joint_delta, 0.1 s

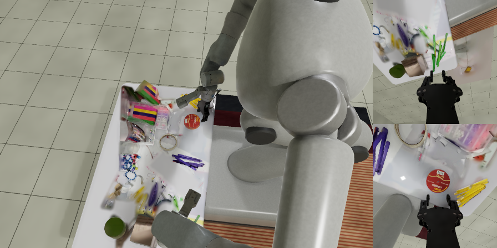R joints 22 42 -87 -89 80 30 -37, 212 -179 54, 13 6 -99, 41 -91 -1, 55. L joints -48 73 101 -92 11 2 -38, 262 382 154, 3 -10 -99, -93 36 -6, 29. Camera 215 500 1100, 5 -51 -86, -99 -11 0

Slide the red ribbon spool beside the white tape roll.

R500495499510496497506501 L500500500500500500500501
